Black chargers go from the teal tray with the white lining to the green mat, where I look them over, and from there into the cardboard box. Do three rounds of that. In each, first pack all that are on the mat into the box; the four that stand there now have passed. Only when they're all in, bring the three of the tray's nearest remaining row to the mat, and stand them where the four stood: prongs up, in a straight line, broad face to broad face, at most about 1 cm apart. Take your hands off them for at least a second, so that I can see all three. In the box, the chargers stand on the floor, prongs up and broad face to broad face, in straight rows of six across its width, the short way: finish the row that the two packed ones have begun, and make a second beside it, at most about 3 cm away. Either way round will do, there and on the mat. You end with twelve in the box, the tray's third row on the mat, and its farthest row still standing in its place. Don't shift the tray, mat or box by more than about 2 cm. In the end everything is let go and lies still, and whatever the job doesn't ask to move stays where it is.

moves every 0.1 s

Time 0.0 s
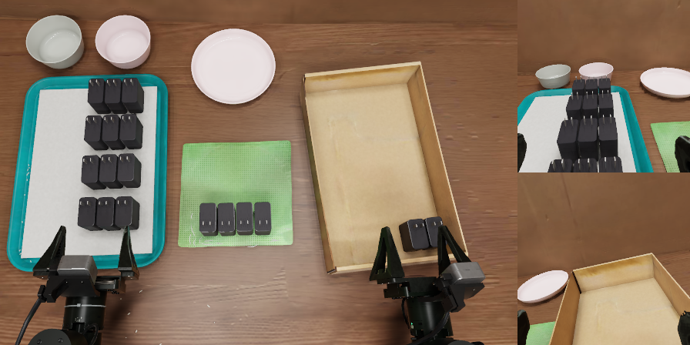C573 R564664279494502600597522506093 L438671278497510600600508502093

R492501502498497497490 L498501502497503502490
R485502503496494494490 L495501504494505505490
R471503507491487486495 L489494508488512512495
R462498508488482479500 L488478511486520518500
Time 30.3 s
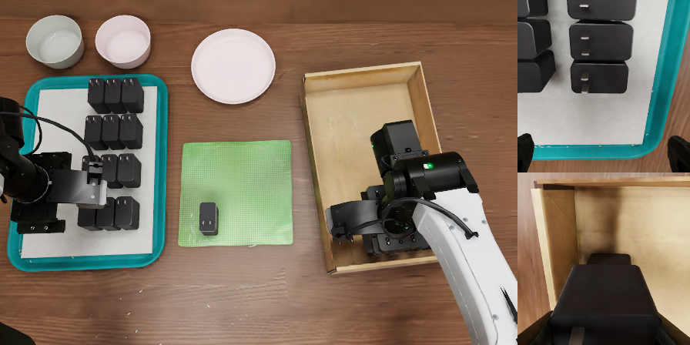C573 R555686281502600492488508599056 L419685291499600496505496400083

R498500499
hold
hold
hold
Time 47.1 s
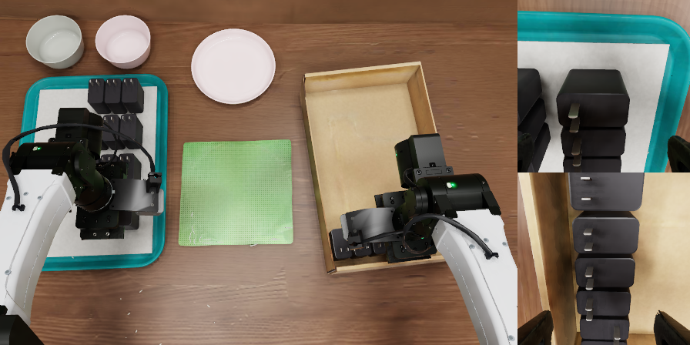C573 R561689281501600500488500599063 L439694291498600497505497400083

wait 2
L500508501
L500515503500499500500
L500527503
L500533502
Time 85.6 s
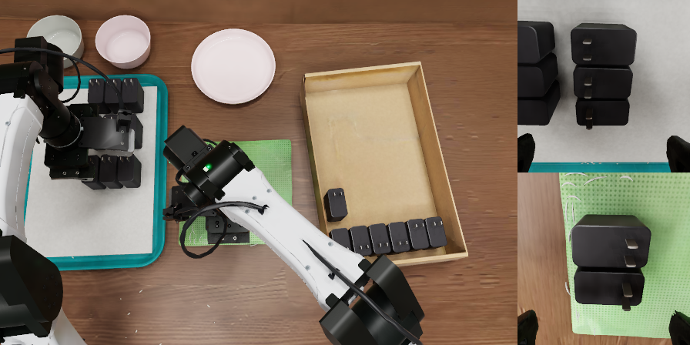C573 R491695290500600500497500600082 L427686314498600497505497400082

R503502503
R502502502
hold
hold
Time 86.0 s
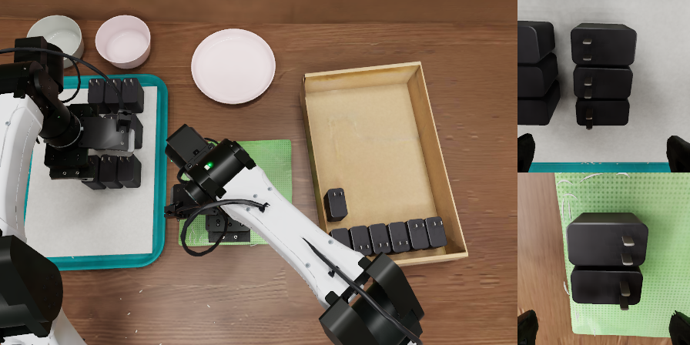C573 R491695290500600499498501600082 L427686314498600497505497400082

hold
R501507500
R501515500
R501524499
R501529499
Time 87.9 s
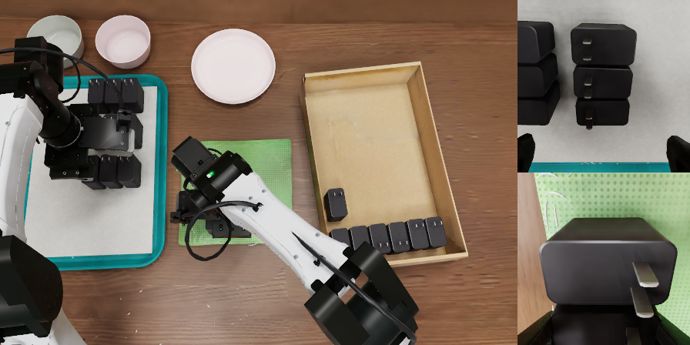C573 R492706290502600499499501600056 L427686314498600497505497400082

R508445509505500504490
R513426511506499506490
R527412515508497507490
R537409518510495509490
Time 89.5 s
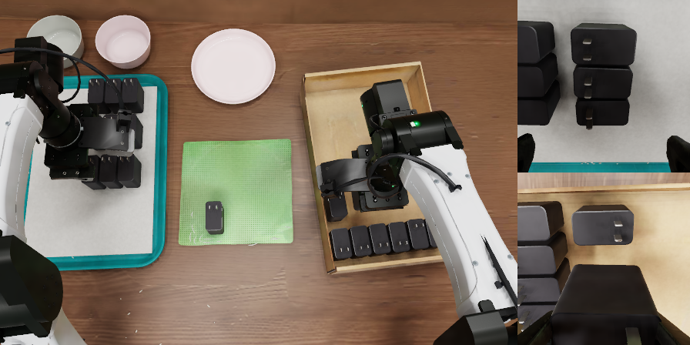C573 R551686299501600501491500600056 L427686314498600497505497400082

R500502498499496501490
R500501498499497501490
R500501498
R500501498
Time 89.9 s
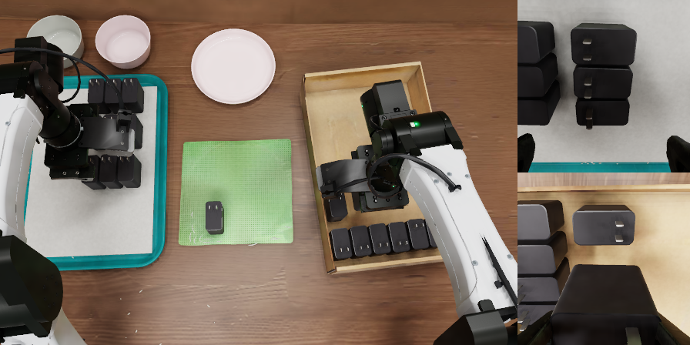C573 R551686299501600501489500599056 L427686314498600497505497400082

R500501498
hold
hold
hold
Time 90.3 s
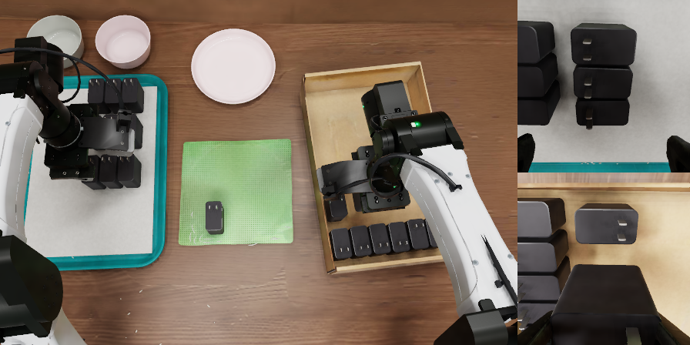C573 R552686299501600500488500599056 L427686314498600497505497400082

hold
R499507500
R500514501
R495530500500499500490
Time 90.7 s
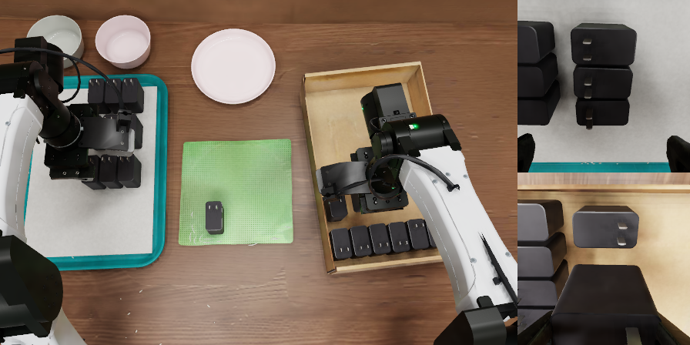C573 R551690300501600501488499599056 L427686314498600497505497400082

R490543498499497500490
R490544495498497500490
R491539494497498499490
R495524497499500500490
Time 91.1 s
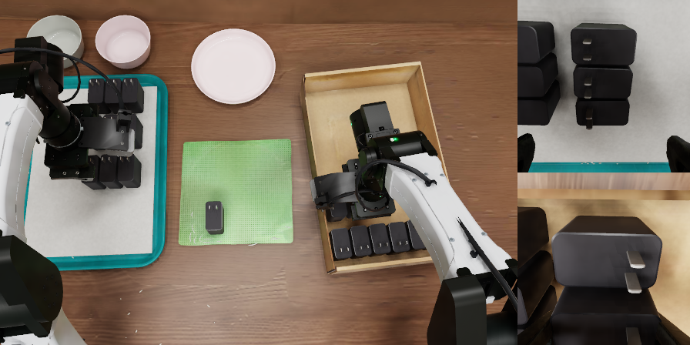C573 R551704299501600499487501599056 L427686314498600497505497400082

R500514500500502500490
R501506500
R500502501
hold
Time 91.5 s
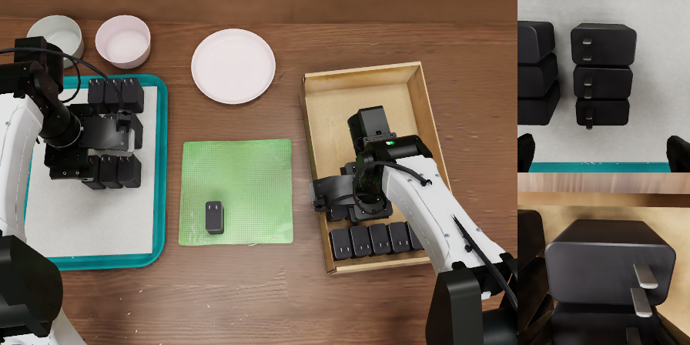C573 R551706299501600499487501599056 L427686314498600497505497400082

hold
hold
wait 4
R498492506503501501514
R497483511506500501512
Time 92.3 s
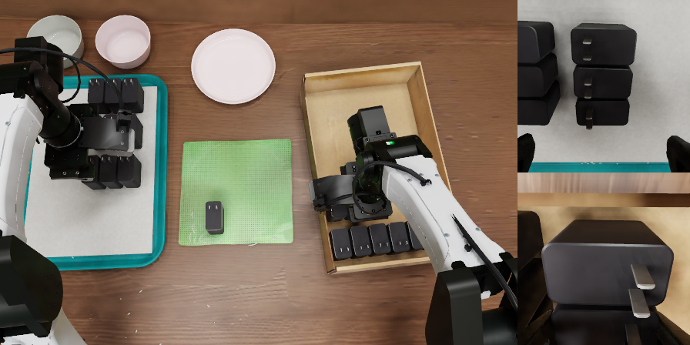C573 R551706299501600499488501599062 L427686314498600497505497400082

R495472510507499501508
R494461510507499501500
R485439508508498502500
R477422506509498502500
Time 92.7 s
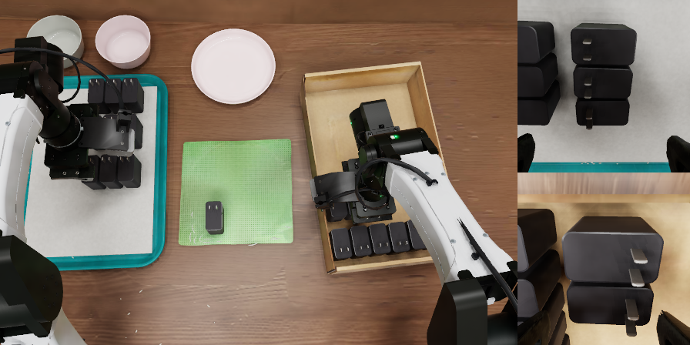C573 R551701298501600498488502599067 L427686314498600497505497400082

R449440502508499502500
R426466498505501502500
R413487490502504501516
R412497487500507500516
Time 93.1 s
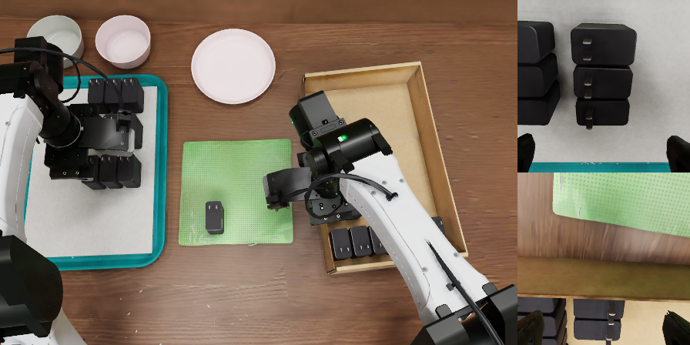C573 R530687297499600502484498599074 L427686314498600497505497400082

R413498487500509500508
R414495488501510501500
R416493489502510501500
R419493489502510501500
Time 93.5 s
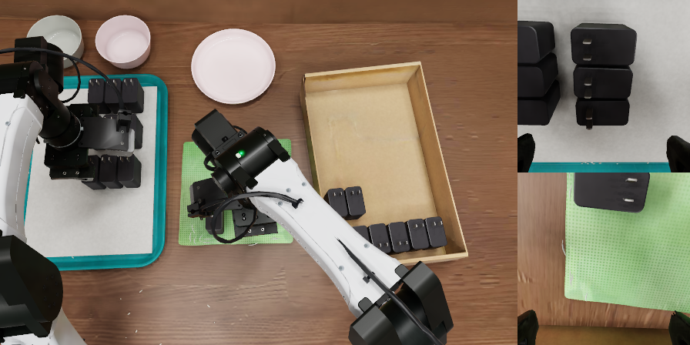C573 R497689292500600500488500599082 L427686314498600497505497400082

R433501491502508501500
R446508493503507502500
R474515499501507500500
R493517504500507499500
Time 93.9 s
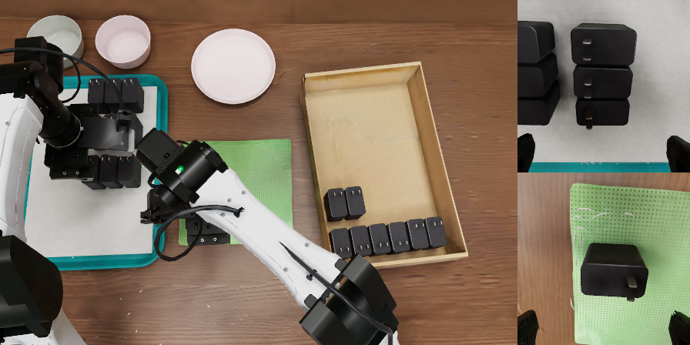C573 R482693289501600499494501600082 L427686314498600497505497400082

R500510507501505499500
R501505504
R503503503
R503503502
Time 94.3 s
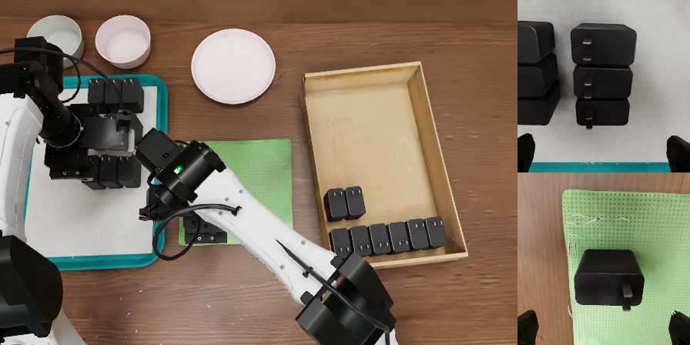C573 R482695290500600500497500600082 L427686314498600497505497400082

R503503502
R503503502
R503503502
R503503502
R503503502
R502502502
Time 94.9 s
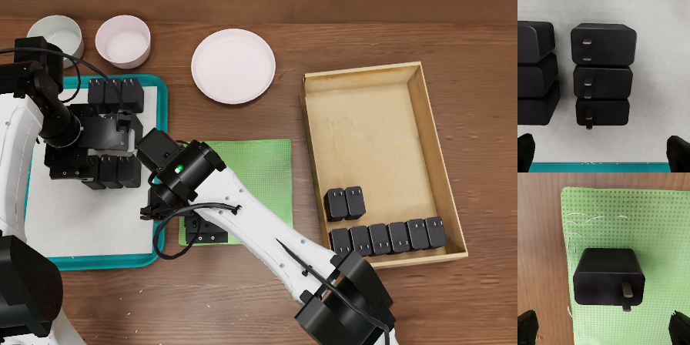C573 R482695290500600500497500600082 L427686314498600497505497400082

R501501502
hold
hold
hold
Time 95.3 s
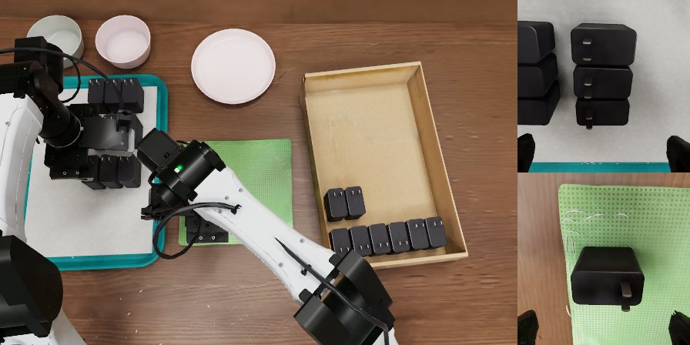C573 R482696290501600500497500600082 L427686314498600497505497400082

hold
R500506501
R500513501
R501524499
R502530498
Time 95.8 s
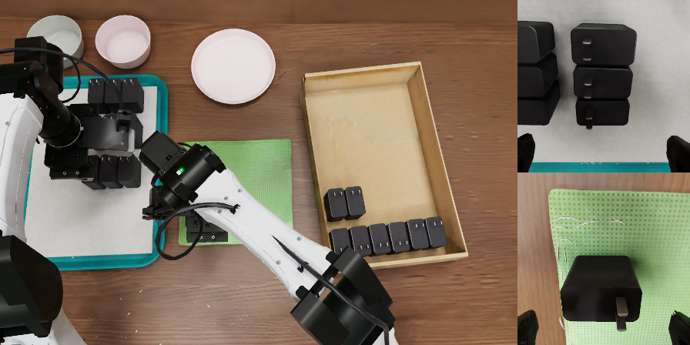C573 R482699291500600501498499600082 L427686314498600497505497400082

R503526498
R504519497
R503509498
R501502499
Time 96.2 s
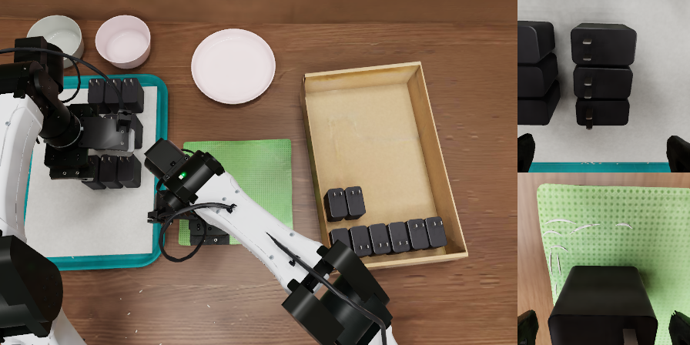C573 R482706291501600500498500600082 L427686314498600497505497400082

hold
hold
R497494499501499501460
R494488500502498503460
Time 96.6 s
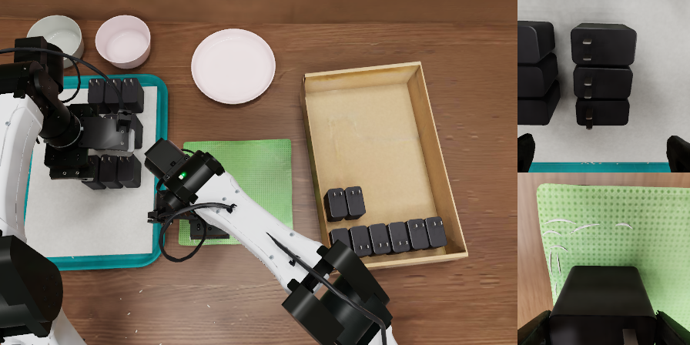C573 R482706291501600500498500600062 L427686314498600497505497400082

R494488500502498503479
R495489500502498502486
R495489500502499502486
R495489500502499502486
R498476503503499503490
R502464506503500504490
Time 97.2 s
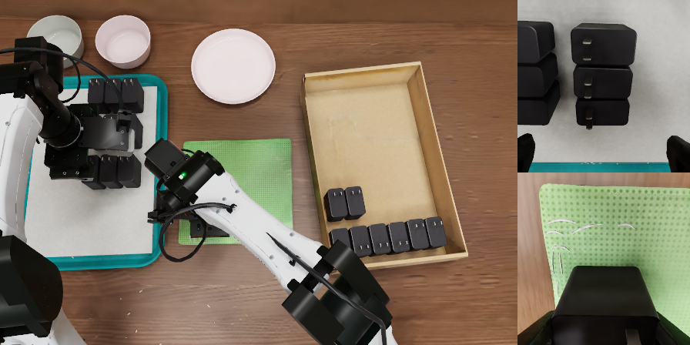C573 R483706290502600499498501600056 L427686314498600497505497400082

R509442507504500505490
R513421510505499506490
R529411512506497507490
R543413512507496508490
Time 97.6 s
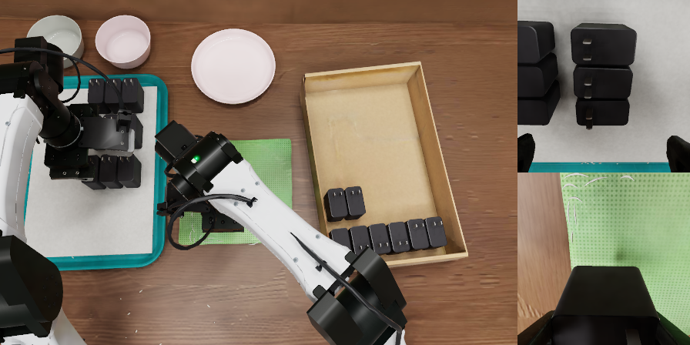C573 R492691291504600497499503600056 L427686314498600497505497400082

R561434513507494507490
R571455514507493506490
R579476510504491503490
R580487510503490501490
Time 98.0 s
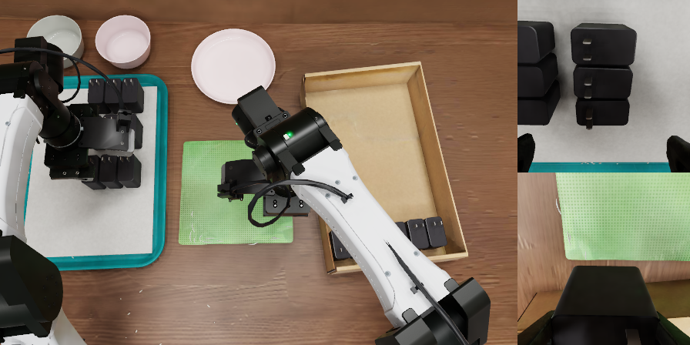C573 R517679296501600501500499600056 L427686314498600497505497400082

R580490509503489501490
R579489509504488501490
R576488508504488501490
R572489507504488501490
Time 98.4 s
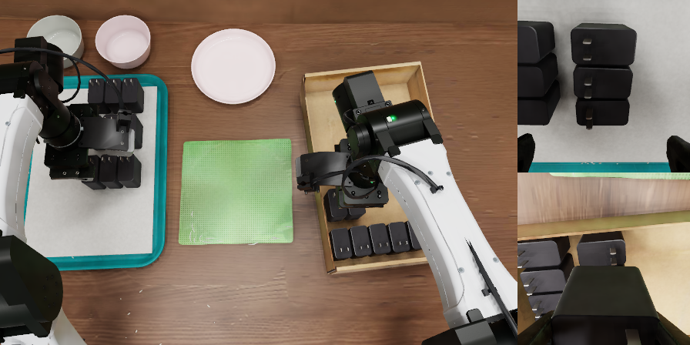C573 R542679299501600500498500600056 L427686314498600497505497400082

R556503505502489501490
R543517504499489501490
R523519500498490501490
R510517498498492501490
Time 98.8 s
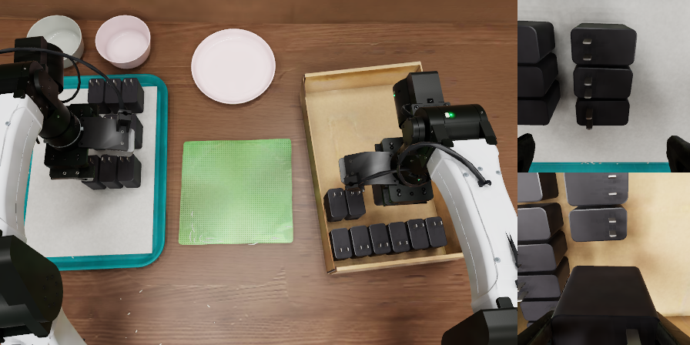C573 R560683301502600501493499600056 L427686314498600497505497400082

R501512497498494501490
R499507497499496501490
R499502498499497501490
R499501498
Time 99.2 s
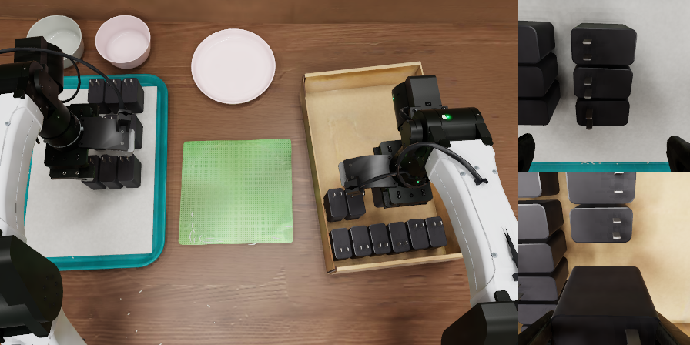C573 R560686301502600500490500600056 L427686314498600497505497400082

R498500498
R499500498
hold
hold
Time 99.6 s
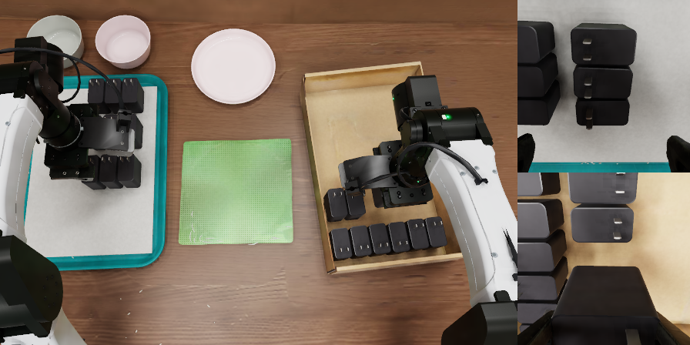C573 R560686301502600500488500599056 L427686314498600497505497400082

hold
hold
hold
hold
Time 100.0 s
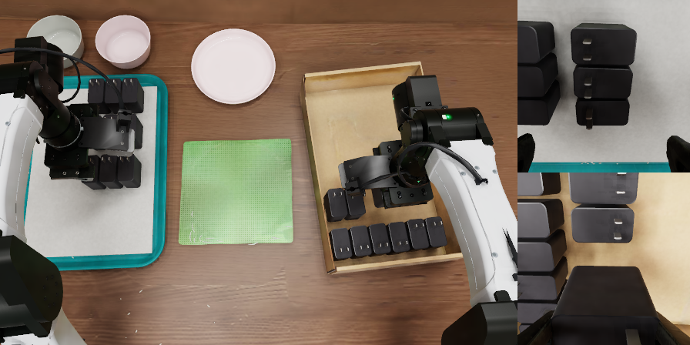C573 R560686301501600500488500599056 L427686314498600497505497400082

R497508498
R495515498500499501490
R492530497
R489541498500497500490
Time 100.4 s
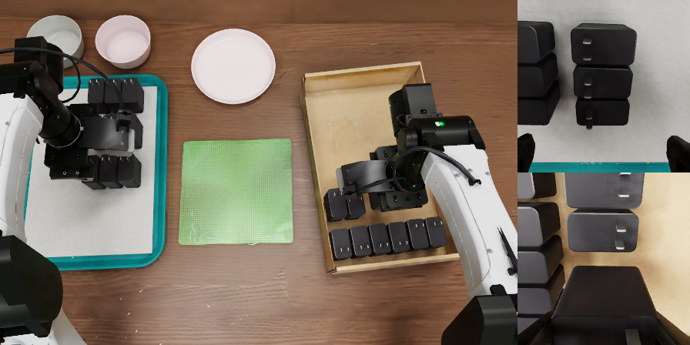C573 R560693301500600501488499599056 L427686314498600497505497400082

R490543496
R490540495
R496527497499500500490
R501517499500502500490
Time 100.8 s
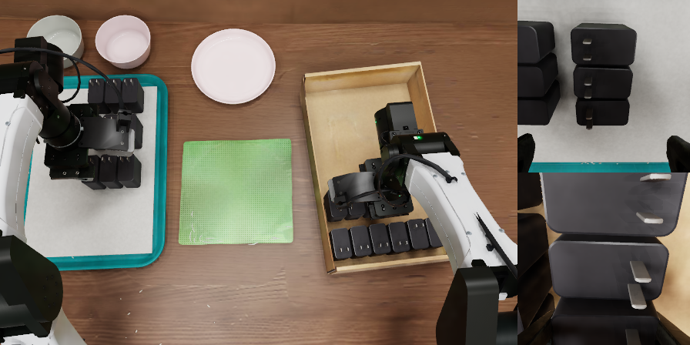C573 R559705300501600499486501599056 L427686314498600497505497400082

R501507500
R500503501
hold
hold
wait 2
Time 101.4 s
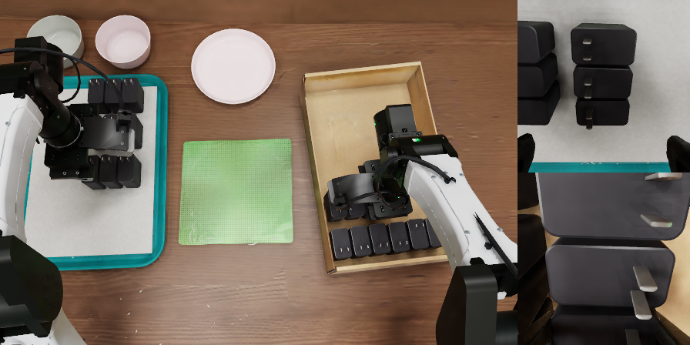C573 R559706300501600500486500599056 L427686314498600497505497400082

hold
hold
hold
R499492505503502500514 L498495501501500500500
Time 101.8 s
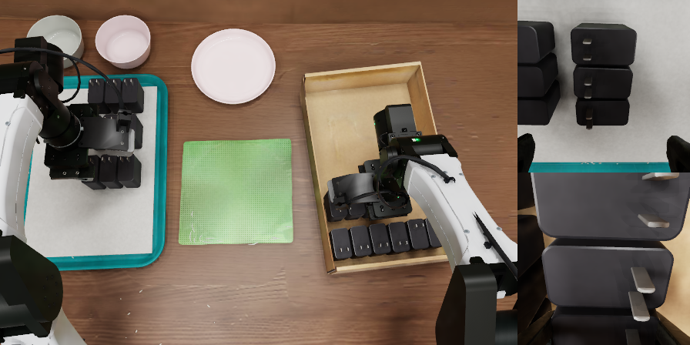C573 R559706300501600500487500599057 L427686314498600497505497400082

R498483510506501501512 L497489503503499500500
R499472510506501501508 L497489503503499500500
R499461510507500501500 L499489503503500500500
R499438511508500501500 L499489504503500500500
